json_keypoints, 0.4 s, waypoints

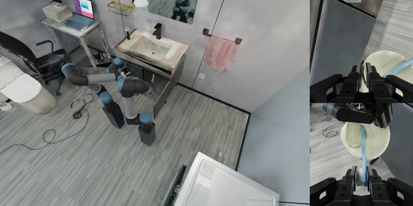R 362 205 358, 36 69 -63, 89 -46 1, 15. L 433 269 398, 44 5 -90, -85 -30 -44, 7. Camera -499 -637 1674, 46 26 -85, 49 -87 0
{"right": {"points": [318.7, 122.3, 433.1, 347.0, 213.0, 357.7, 377.8, 196.8, 357.9]}, "left": {"points": [379.7, 262.7, 505.9, 421.5, 264.7, 392.7, 444.1, 272.8, 404.3]}}

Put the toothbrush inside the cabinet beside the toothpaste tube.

{"right": {"points": [262.2, 14.7, 480.7, 297.1, 102.0, 405.4, 314.8, 92.7, 405.5]}, "left": {"points": [379.6, 262.7, 506.0, 424.0, 265.6, 394.1, 441.4, 271.8, 403.0]}}
